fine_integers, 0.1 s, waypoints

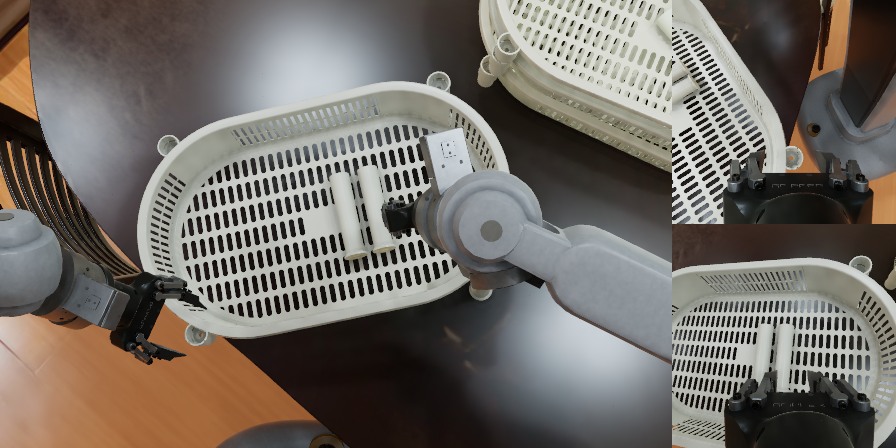R 440 -85 171, 28 19 -94, 33 -94 -9, 36. L 276 172 123, -9 -49 -87, -94 34 -9, 62. Camera 171 -17 1194, 23 1 -97, 6 -100 0
44037,-8485,17101,-29178,-4761,-4746,3570,27601,17233,12337,15433,-22507,5101,6175

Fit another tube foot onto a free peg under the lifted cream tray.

45256,-7000,16771,-29842,-4783,-4193,3588,27680,17264,12294,15427,-22519,5122,6234
